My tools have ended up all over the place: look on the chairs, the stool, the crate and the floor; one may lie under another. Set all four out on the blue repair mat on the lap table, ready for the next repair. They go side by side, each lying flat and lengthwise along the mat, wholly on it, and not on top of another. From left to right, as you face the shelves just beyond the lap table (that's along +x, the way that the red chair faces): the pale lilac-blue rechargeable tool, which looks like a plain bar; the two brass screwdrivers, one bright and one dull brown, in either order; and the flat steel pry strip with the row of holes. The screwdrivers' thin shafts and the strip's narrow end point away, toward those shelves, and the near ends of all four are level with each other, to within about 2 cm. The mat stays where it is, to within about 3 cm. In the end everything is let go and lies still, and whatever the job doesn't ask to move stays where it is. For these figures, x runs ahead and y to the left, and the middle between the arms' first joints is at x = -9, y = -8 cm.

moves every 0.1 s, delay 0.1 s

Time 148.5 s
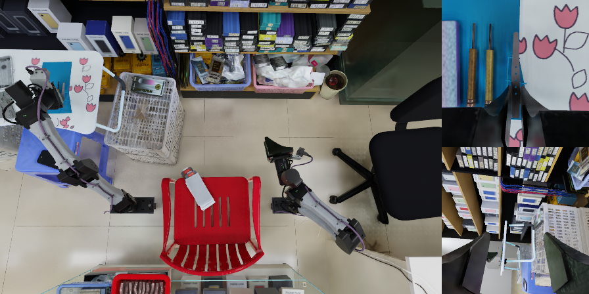C576 R558766323482500598513599503069 L335754364492565575600505506010

L494497500
L499496499
L501495498
L502495498
L501495498
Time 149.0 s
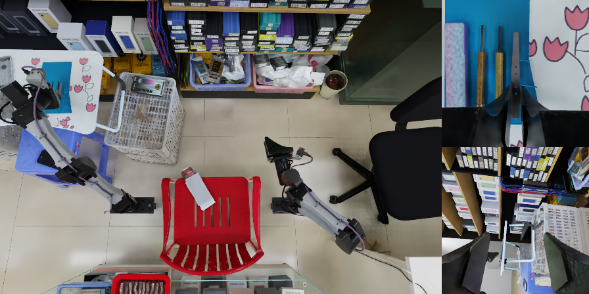C576 R558766323482500598513599503069 L332755364494565576600504505010

L501495498
L501496498
L500498499
hold
hold
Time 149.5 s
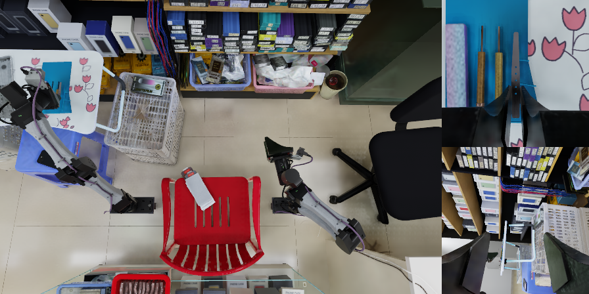C576 R558766323482500598513599503069 L333754364495564577600503504010

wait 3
L500501500
L500504501500499500500
L501509501
L501513501
L501510501
L501498501504499504500
